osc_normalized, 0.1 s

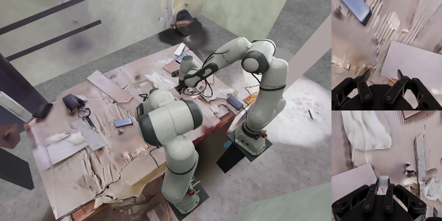R 549 -136 89, 5 1 -100, -9 -100 -1, 30. L 433 182 88, 8 0 -100, 50 -87 4, 88. Camera -126 472 1154, 47 -31 -83, -56 -83 0

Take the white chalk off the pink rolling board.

[0.040, -0.072, -0.033, 0.000, 0.000, 0.000, 1.00, 0.000, 0.000, 0.000, 0.000, 0.000, 0.000, -0.99]
